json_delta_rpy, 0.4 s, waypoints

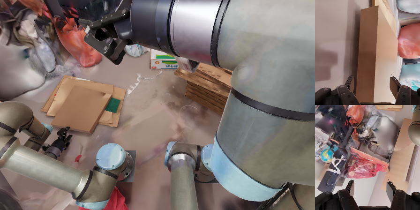R 85 127 1027, 57 76 -30, -81 46 -35, 60. L 232 596 75, 87 -7 -49, 49 -3 87, 65. Camera -181 31 1202, 49 -1 -87, 1 -100 1

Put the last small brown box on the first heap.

{"right": {"position": {"x": 0.6, "y": -0.2, "z": -0.6}, "rotation": {"roll": -0.1, "pitch": -0.1, "yaw": 0.0}}, "left": {"position": {"x": 36.4, "y": -0.9, "z": -28.4}, "rotation": {"roll": -0.3, "pitch": -1.3, "yaw": -0.2}, "grip": 0.73}}
